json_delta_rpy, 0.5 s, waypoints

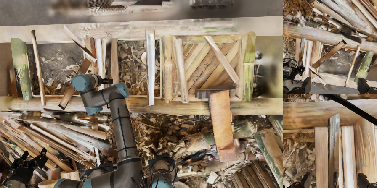R 630 17 233, 0 0 -100, 27 96 0, 87. L 372 272 596, 49 0 -87, 0 100 0, 87. Camera 586 -403 1446, -7 17 -98, -21 -97 -15

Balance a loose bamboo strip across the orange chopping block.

{"right": {"position": {"x": 66.8, "y": -13.0, "z": -86.9}, "rotation": {"roll": 0.1, "pitch": 0.3, "yaw": 0.8}, "grip": 0.77}}
